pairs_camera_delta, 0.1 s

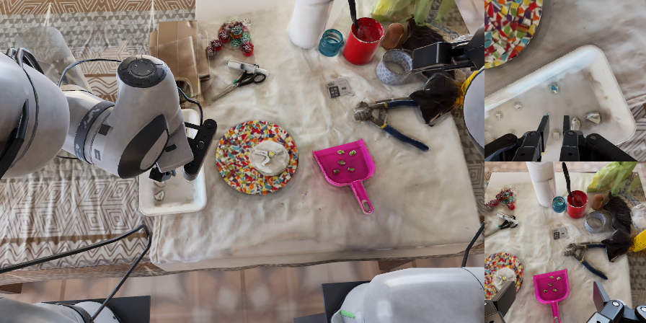R 309 -149 581, -7 -8 99, 100 -5 6, 88. L -157 13 857, -4 42 91, -34 85 -40, 20. Camera 863, 2 -41 -91

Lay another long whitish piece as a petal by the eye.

L: position x=-30 y=+19 z=+5 rotation rx=-0.1 ry=+4.4 rz=+7.3 grip=+1
